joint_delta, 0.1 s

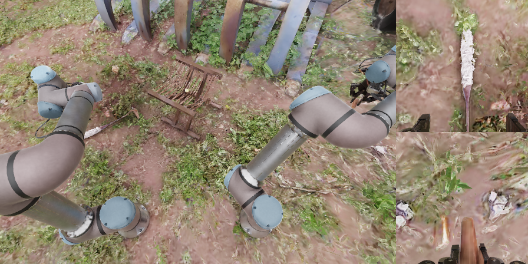R joints 35 -53 59 -95 -91 -19, 529 -822 215, -1 0 -100, 59 81 -1, 25. L joints 106 -84 107 -119 -93 77, 482 549 215, 13 -2 -99, 86 50 11, 88. Camera -145 -40 1075, 51 2 -86, 0 -100 -2

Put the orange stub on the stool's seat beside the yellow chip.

R505479480536506443475 L500500500500500500499
